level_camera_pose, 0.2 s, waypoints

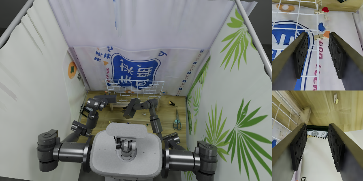R -79 1290 612, -57 79 25, -40 1 -92, 26. L -206 1170 687, -4 72 69, -100 1 -6, 26. Camera 1514, 2 85 53, 100 -2 0
R480822403443579525460501408026 L448793422496572569400501494026

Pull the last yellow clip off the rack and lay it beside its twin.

done
